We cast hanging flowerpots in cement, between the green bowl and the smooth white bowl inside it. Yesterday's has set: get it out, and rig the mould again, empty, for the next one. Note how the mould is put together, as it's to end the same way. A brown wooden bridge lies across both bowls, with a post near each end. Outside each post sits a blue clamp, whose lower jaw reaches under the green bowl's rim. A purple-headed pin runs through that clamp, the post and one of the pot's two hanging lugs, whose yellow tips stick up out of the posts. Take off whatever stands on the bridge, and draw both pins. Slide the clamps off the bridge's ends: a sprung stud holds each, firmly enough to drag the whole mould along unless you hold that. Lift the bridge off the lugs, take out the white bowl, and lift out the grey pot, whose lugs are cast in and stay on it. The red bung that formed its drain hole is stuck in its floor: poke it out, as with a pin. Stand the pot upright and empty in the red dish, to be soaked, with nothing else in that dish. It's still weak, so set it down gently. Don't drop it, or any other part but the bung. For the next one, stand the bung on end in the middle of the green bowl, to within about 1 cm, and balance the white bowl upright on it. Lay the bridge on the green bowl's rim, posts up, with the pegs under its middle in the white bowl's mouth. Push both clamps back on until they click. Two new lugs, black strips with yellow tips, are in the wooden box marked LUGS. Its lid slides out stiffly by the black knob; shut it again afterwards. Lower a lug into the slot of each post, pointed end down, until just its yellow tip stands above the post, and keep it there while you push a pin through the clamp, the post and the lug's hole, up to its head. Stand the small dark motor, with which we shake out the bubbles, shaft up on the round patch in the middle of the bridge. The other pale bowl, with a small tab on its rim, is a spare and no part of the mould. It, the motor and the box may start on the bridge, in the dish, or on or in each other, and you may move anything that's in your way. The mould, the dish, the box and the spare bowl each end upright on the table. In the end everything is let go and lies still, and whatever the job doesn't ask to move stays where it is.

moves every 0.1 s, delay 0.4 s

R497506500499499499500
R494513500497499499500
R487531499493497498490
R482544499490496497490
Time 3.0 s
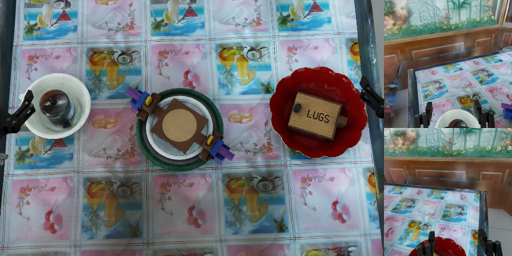C573 R584708339470527591595502531070e590732213 L423710331523524594597501476070e431738207

R477556498488495495484
R473562498487494494489
R471565498486494494484
R472564498486494494489
R475556498487495495486
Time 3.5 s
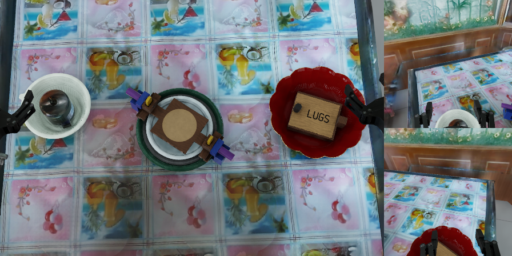C573 R579721339467537587594501535060e591731211 L423710331523524594597501476070e431738207

R479549499489496495491
R485533500493497496492
R490521501496498497500
R496509501
R499503501
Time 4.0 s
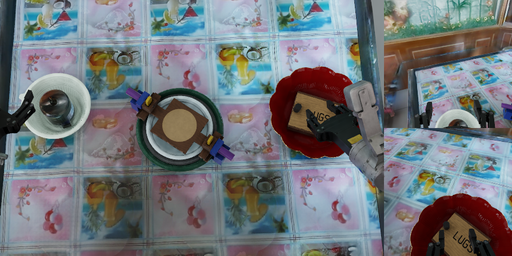C573 R564754337465561571590501544036e593731213 L423710331523524594597501476070e431738207

hold
hold
hold
hold
R497504506
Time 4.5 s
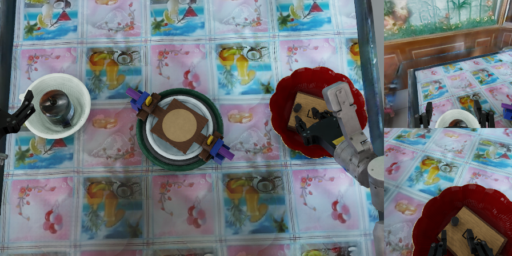C573 R562759337465564568589500545033e592731216 L423710331523524594597501476070e431738207

R494509512
R492511515
R492512516
R494509512
R495506508
R498502504
hold
R500500500500499500468
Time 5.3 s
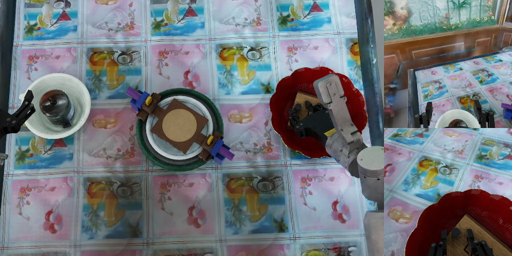C573 R559764343466565568589500545033e591732220 L423710331523524594597501476070e431738207

R500500500500499500468
R500500500500500500480
R500500500500500501487
R500500500500500501487
R500500500500500500487
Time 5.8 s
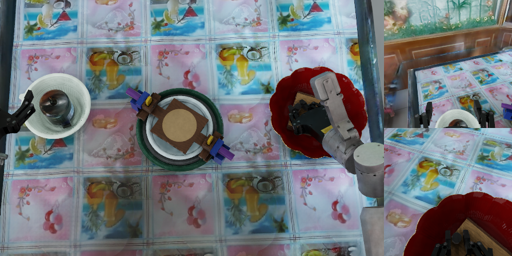C573 R558765344465564568589500546014e590732222 L423710331523524594597501476070e431738207

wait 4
R500493499 L504503500498504500500
R500486499 L508507499497508501500
R499470500 L517515499494517503491
R499458499500499501490 L525521498491524504491
R496457490501494501490 L528526497489529507486
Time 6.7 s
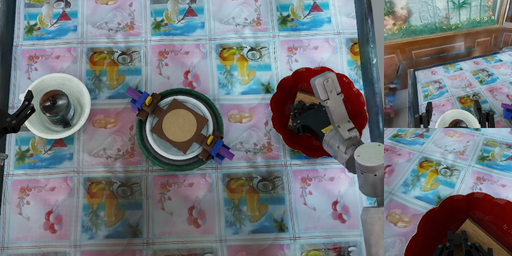C573 R558765344465565568589500546014e590732222 L423711331524525594597500475070e429737207

R494463481502490500490 L532528497489532509491
R489478463501486499490 L532530497489533511487
R485488450501484499490 L532529498490534512491e455454541
R482497440500483499490 L531528498492533513486e466454548
R481501436499482499490 L529530497494533514490
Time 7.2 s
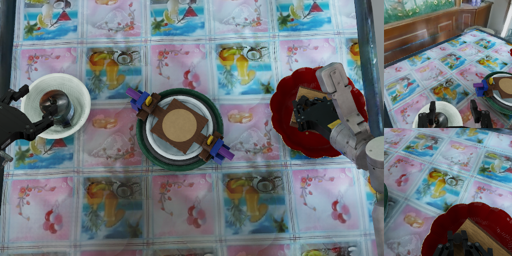C573 R556750341461565565586501551014e595730222 L436720329556539573579500439057e412728212

R480507434499481499490 L528526498496531513488
R481512434499480499490 L528521501497528511492
R484525443498481499490 L515514501499519510493
R487535453498482499490 L507509502500512508500
R492541467497486500490 L503503501500505503500
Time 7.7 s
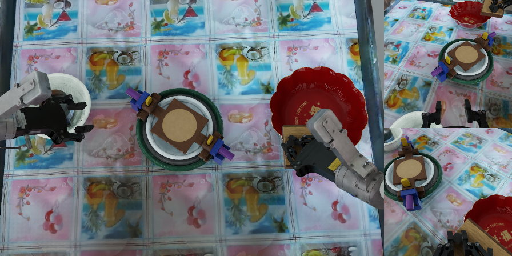C573 R547744315443563552567499574014e607723208 L454736326576561523529500404038e396710233

R495542478498489500490
R499531489499494500490 Le495488501
R500521495 Le494485502
R500512499 L496501501
R499507500 L498500501
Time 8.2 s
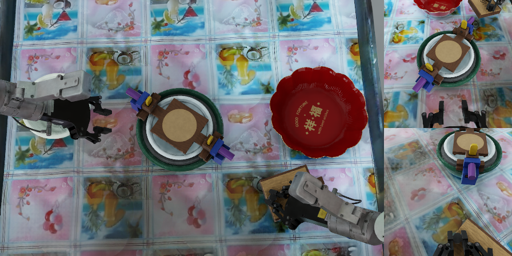C573 R540758292430564533541499591014e613714196 L461741326572569503504500400030e395696248

R500502501
Le498494501
R500499501500500500519 Le498494501
R499499500500500500519 L498500500
R499500500500500500516
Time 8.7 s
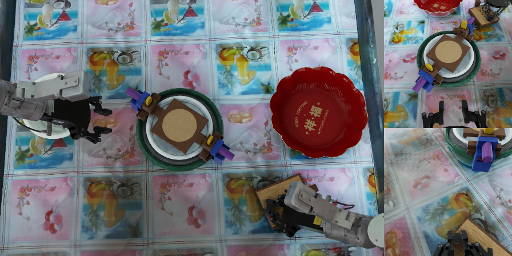C573 R540766290429564529538500592014e613714196 L461741326572569503504500400030e393693248

hold
hold
hold
hold
hold
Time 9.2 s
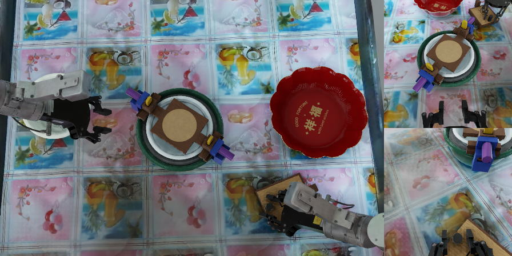C573 R540766290429564529538500592031e613714196 L461741326572569503504500400030e393691248

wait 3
R506494497
R512489495
R513481500499501498500
R510474505498502496500
R504458520498503493500
R501447532497504491500
R496443539498504490500
R493446540499505490500
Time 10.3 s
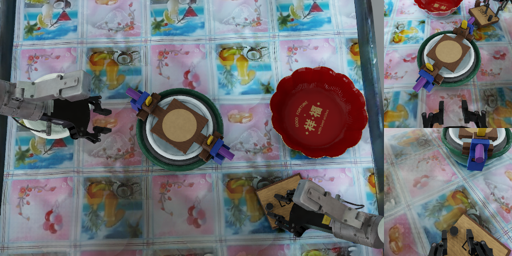C573 R544761290431566529540501592031e615712198 L461741326572569503504500400030e393691248

R483464534499504491500
R474481529500502493500
R460496518498503494500
R456505510496506490500e516428583
R465510505495508487500e506434576
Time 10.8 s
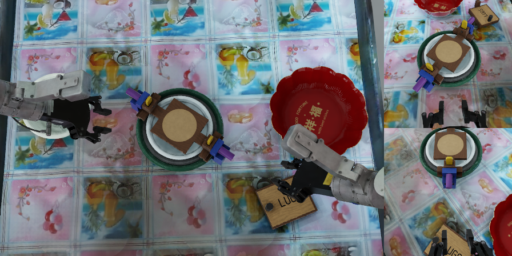C573 R542739305448580528550502587031e620710224 L461741326572569503504500400030e393691248

R473514503494508486500e497446569
R488513503495508486500e496458552
R499510503497506488500e496469534
R503504504500503492500e498482518
R502497505
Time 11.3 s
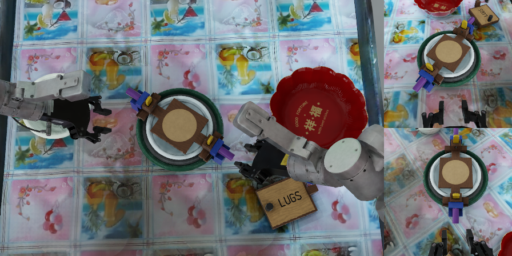C573 R525737309447581527550503587031e622701245 L461741326572569503504500400030e393691248

R500498502
hold
hold
hold
hold
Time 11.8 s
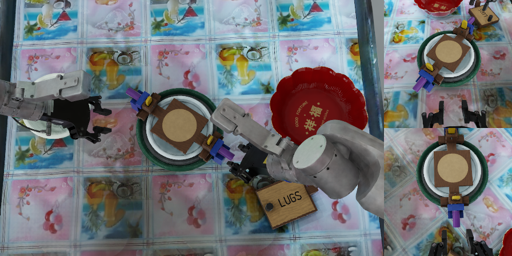C573 R523740310459587528555499583031e620691257 L461741326572569503504500400030e393691248

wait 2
R498505503
R496510506
R491517507e496495509
R489521507e494494512
R493515507
R494509504
R496504501
R498501499e501493503
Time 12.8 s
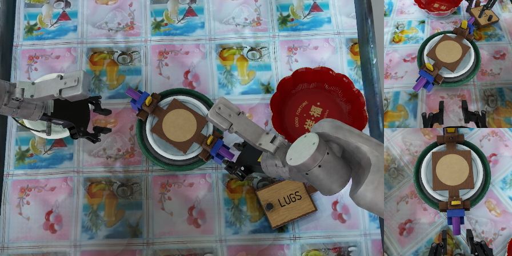C573 R521746312459587528556500583031e619691259 L461741326572569503504500400030e393691248

R499501499499499501468e502489504
R501500502500499500468
R501500503501500500480
R499500501500500500488
R500500500500500500488
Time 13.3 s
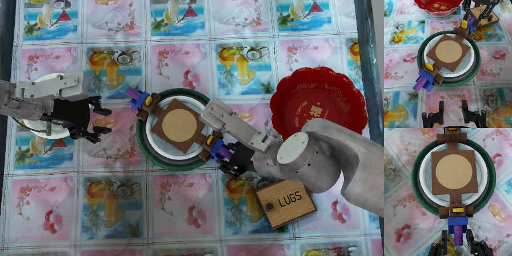C573 R519749313458587527555501584026e617690262 L461741326572569503504500400030e393691248

R500499500500500500488
hold
R502499503500496500490
R504499506500493500490
R508499514501487500490
R511499520501481500490e500469512
R512499524500479499490e495469516
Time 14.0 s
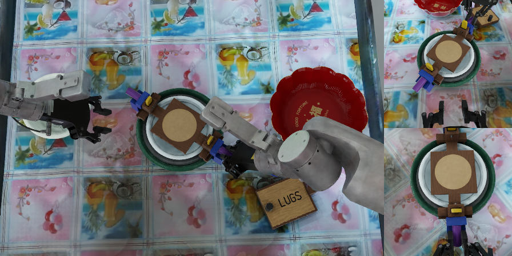C573 R519750314458587526553501584013e618687263 L461741326572569503504500400030e393691248

R512498526501479498490
R509499527502479498490
R506499527502479499490
R503499522501485499490
R501499516501491499490
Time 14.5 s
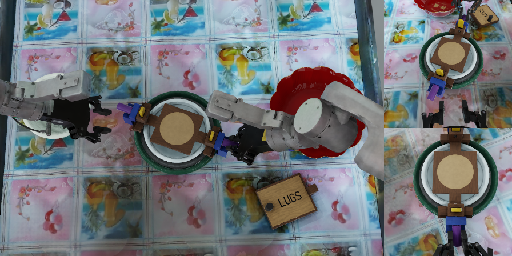C573 R522750320450586511524502597013e617678267 L461741326572569503504500400030e393691248

R499499508501495500490
R499499504
hold
hold
hold
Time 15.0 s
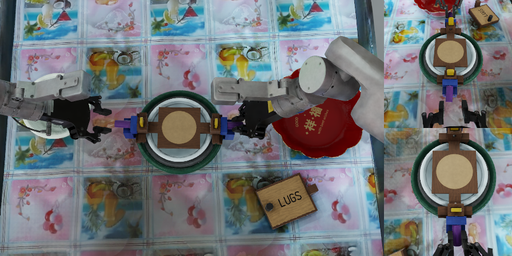C573 R524750329450587498496500600013e610672275 L461741326572569503504500400030e393691248

L503504501500501500500
L506507502500502501500
L513513502
L518516502500502500500
L515515500e504497508
L510512499e501493506
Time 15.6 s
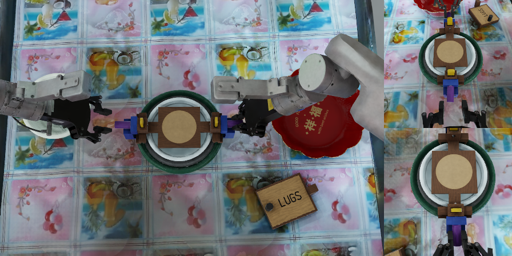C573 R524749329450587497495500600013e610672275 L462742326572570503504500400030e393691249

L502506500
L499502501
L499501501500500500470
L500501500500500500470
L501501500500500500482
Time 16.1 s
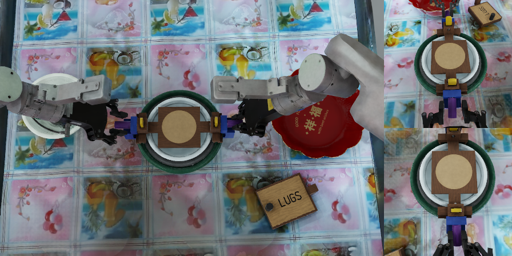C573 R524749329450587497495500600013e609672275 L468748327572570501501500400030e395692252

L501501500500500500487
L501501500500500500487
L501501500500500500487
R507500500 L494501500
R514500500 L487501500
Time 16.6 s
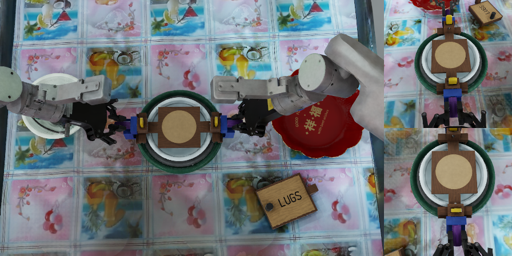C573 R524749330450587498495500600013e610672275 L468748327572570501501500400013e395691252

R528501500 L474501500
R536501499 L466500500
R545501490 L460500492
R550502479 L457500483e482484478
R557502471 L451502473499498500490e478481470
R561502467 L447504468
R563505466e530499450 L451520469500498501490
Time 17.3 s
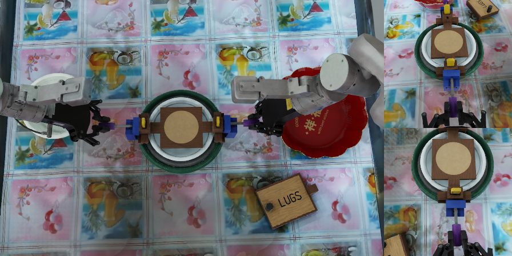C573 R534749329449586498494499600013e615671270 L458748326572570501501500400013e393690249

R562509465e525500450 L457537471
R557525465498502499490 L468543477
R553537467498502499490 L475541484498498500490
R544541472 L488530491
R537540477498502499490 L496522495
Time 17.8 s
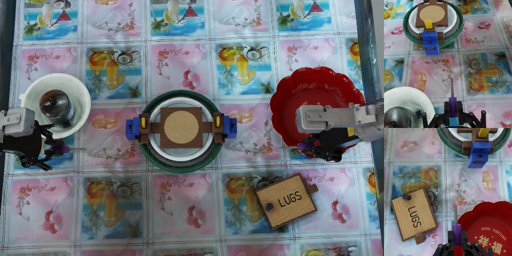C573 R562749316450586498494498600013e630669251 L435752313572569503502502400013e385684236

R520531485 L501512499
R509523491 L500509499
R502515496 L500505499
R501511496 L499503499e500495503
R501506496 L499501499499500501515e499493503
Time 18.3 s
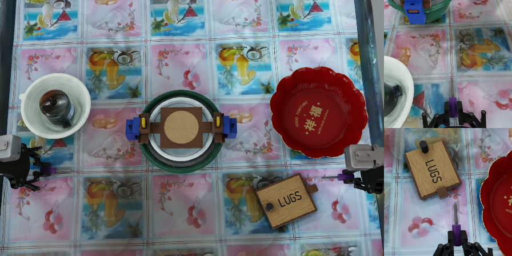C573 R583766304450587499495499600013e635669239 L427768308572569503504500400013e385687235

R502504496 L497499500500500501515
R502502497499500500516 L497499500500500500513
R502501497499500500516
R502501497499500500513
R502502497
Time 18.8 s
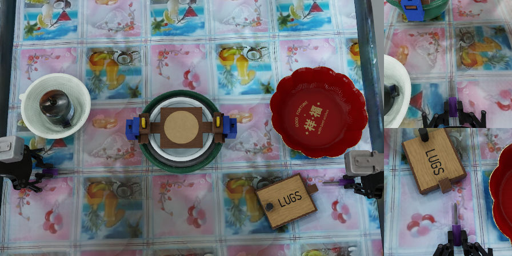C573 R584770304450587499495499600013e634671240 L428769307572569503504500400019e386686236

R502502497
R501502497
R501502497
R501502497
R501502497
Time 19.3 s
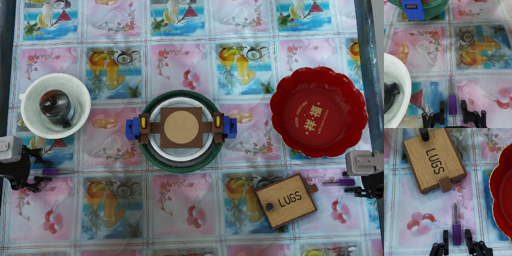C573 R584770304450586498495499600027e635671240 L427769307572569503504500400027e386686236

R501502497
R501501497
R501501498
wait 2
R504494499 L495496500
R507488499 L491491499
R502480505 L493484502500499501500
R494476508 L497478505501499502500
R477467514501500502500 L513467510501501503500
R465461518501501504500 L523459513501501504500
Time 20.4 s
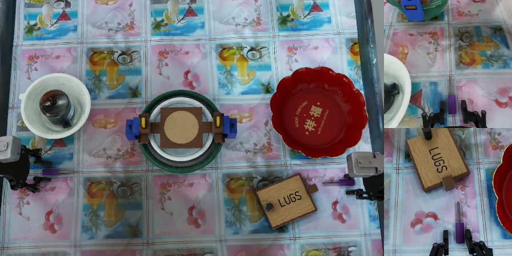C573 R585769303450587497495500600027e635670240 L426768307572569502504499400027e385686236

R453462524501500504505 L538458519502502504507
R447466526501499504505 L545462522501502504507
R440477527502499504512 L556477525501502504516
R438487528501499504510 L560490527502502504513
R435495526500499504513 L556497523501503504510
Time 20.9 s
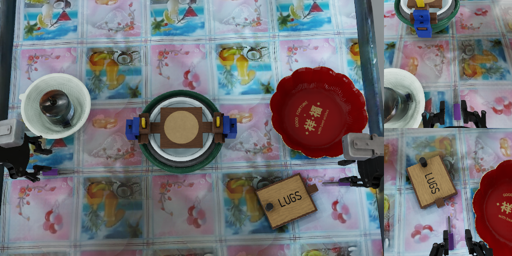C573 R576755308447585498498501600028e634669241 L431754311568573502504499400028e385682236

R436498528501500504508e474521539 L549498520501502503500e519500533
R442499524501499504505e473522534 L533498515501501502500e514496523
R447501520500499504500 L519499509
R463501514 L508500505
R475499509 L503501501
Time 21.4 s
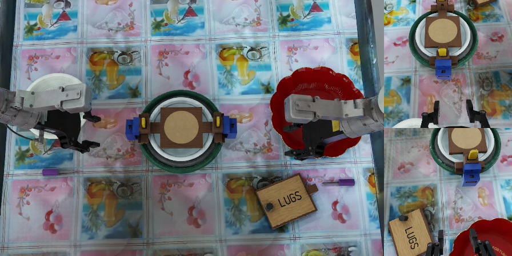C573 R546747321442581499499500600044e626672257 L457747324563578501502500400046e390682248

R489499505
R495498502
R500498502
R500498502
R500498502
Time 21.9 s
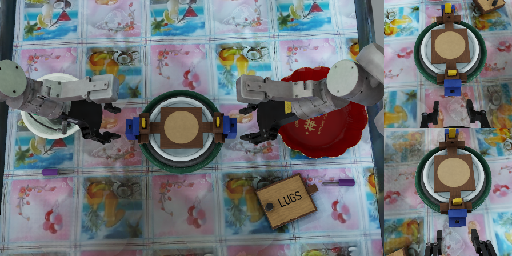C573 R527748328439579498498500600047e616678268 L465746327562579501501500400047e394682254

R500499502
R500499502
R499499501
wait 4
R497504501 L504504500
R495509501 L508508499
R490516499 L515515498499500501500
R487522498 L520520498
R489519497 L517517498
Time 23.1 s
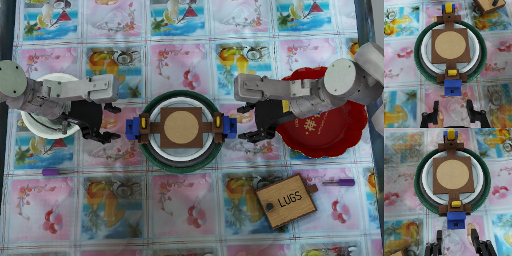C573 R527747329439579499498500600047e615678269 L465747327562579501502500400047e394682254

R493513497 L510512498
R497507499 L504505501
R499504499 L502502500
R501502499500500500460 L501500501500500500460
R501502499500500500460 L500500501500500500460
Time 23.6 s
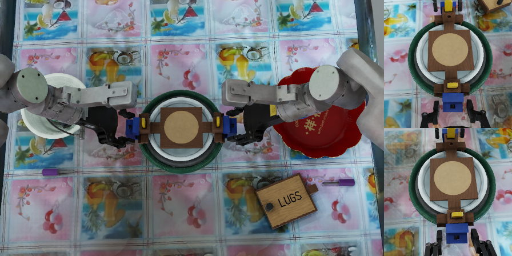C573 R522754329438579499498500600047e612681271 L471754327561579501502500400047e396685257

R501502499500500500465 L500500501500500500465
R501502499500500500469 L501500501501500500468
R501502499499500500469 L501500501501500500468
R501502499499500500469 L501500500500500500468
R501502499
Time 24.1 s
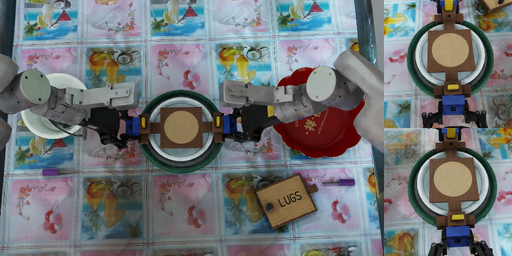C573 R521755329438579499498500600032e611682272 L472755327561579501502499400032e397685257

R501502499
R501502499
R501502499
R501502499
R501502499
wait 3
L496500500
L492500500
L483500500
L473500501
R502501500 L471501503
